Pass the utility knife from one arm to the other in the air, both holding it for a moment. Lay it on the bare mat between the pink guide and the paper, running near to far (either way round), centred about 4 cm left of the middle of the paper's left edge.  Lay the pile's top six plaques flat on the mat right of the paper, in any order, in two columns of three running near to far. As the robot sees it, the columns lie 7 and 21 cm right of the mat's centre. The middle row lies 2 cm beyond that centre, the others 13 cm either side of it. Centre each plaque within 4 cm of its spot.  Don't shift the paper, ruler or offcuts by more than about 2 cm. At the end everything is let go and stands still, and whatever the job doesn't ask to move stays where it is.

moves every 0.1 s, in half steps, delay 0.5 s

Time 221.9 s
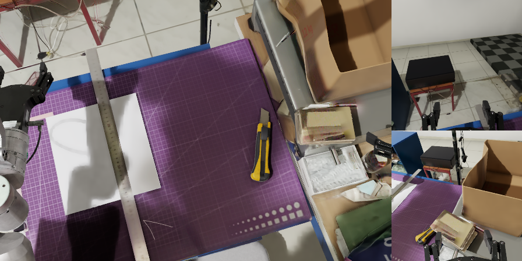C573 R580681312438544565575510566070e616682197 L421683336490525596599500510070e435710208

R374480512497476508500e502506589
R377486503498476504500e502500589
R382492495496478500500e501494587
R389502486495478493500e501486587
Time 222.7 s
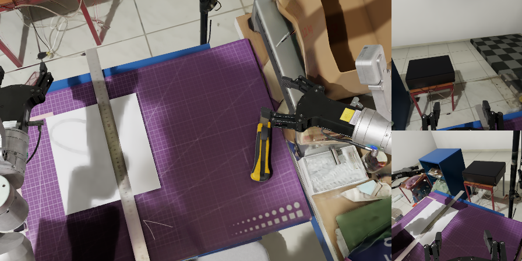C573 R531676321415532543551525582070e617688228 L421683336490525596599500510070e435710208

R456546477497488474500e503458563
R472550479497490470500e504454559
R489552487500492468500e504452553
R503554490501494470500e505452543
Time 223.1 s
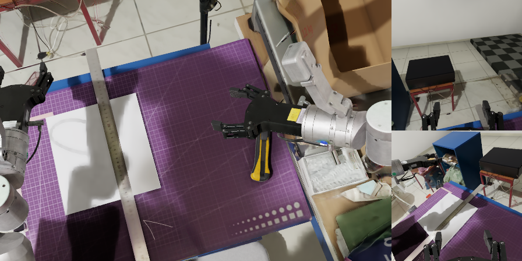C573 R511680316414541529541526587070e618684244 L421683336490525596599500510070e435710208

R517556496501498470500e508452535
R528556499501500468500e507452531
R536550504501502470500e507454527
R540544506503502472500e508458521
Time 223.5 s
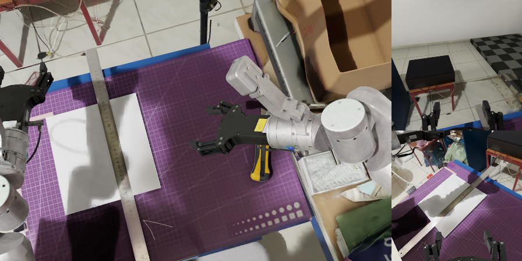C573 R503691311421558520539521590070e618676256 L421683336490525596599500510070e435710208

R545540509503502474500e506460517
R545536509503504476500e507464513
R543530511502504478500e505470509
R537524508502504482500e505474507
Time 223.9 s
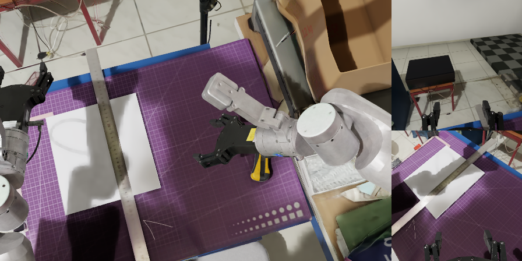C573 R507704309436574519541513590070e619667263 L421683336490525596599500510070e435710208

R533516510502504486500e506480505
R525512507501502490500e504484502
R515506506e502490500
R508502505e502496500
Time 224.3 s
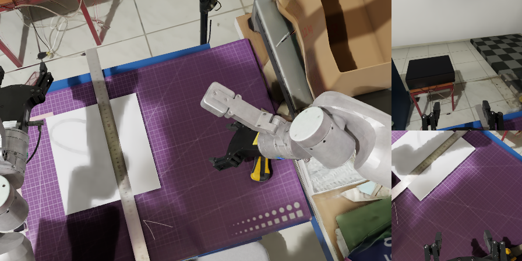C573 R515712310450584520545505589070e620660266 L421683336490525596599500510070e435710208

R504500502
hold
hold
hold
